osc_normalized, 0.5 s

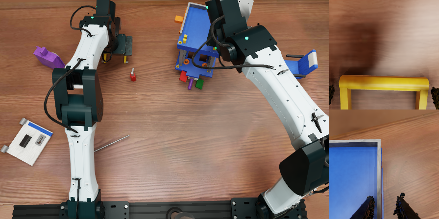R 461 -139 255, 68 -21 -71, -29 -96 0, 19. L 550 210 19, 27 -2 -96, -5 -100 0, 89. Camera 18 46 899, 33 -1 -95, -3 -100 0

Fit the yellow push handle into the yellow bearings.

[0.003, 0.001, 0.006, 0.000, 0.000, 0.000, 0.58, 0.009, -0.001, -0.031, 0.000, 0.000, 0.000, -1.00]
